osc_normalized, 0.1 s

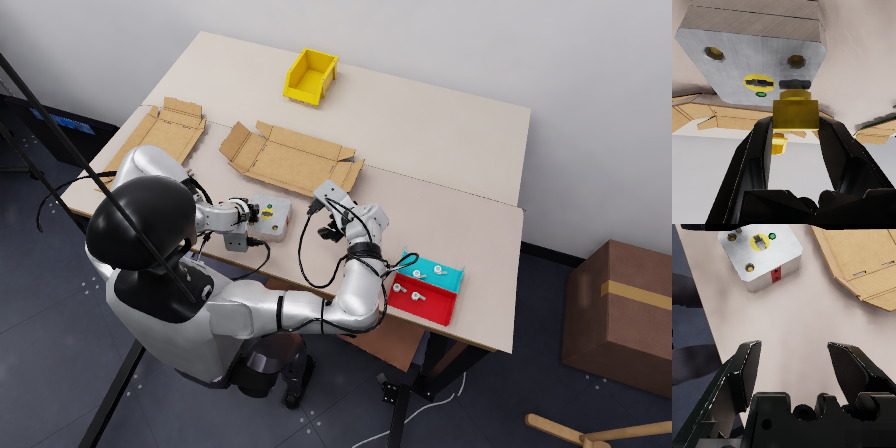R 287 -167 124, 19 54 -82, 94 -34 -1, 56. L 274 39 87, 62 15 -77, -27 96 -3, 34. Camera -145 -360 937, 46 19 -86, 38 -92 0

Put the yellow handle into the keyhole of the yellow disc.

[0.000, 0.000, 0.000, 0.000, 0.000, 0.000, -0.38, 0.004, 0.023, -0.005, -0.014, 0.011, 0.027, 0.52]
